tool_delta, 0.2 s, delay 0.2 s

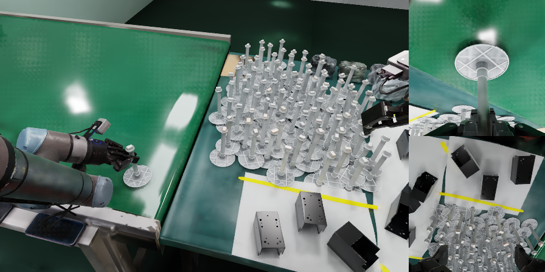R 366 388 421, 1 88 48, -100 -1 4, 87. L -228 687 617, 65 63 42, -53 -1 85, 17. Camera 792, 0 69 72, 100 0 0

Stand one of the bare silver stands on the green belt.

L506499503500500500520
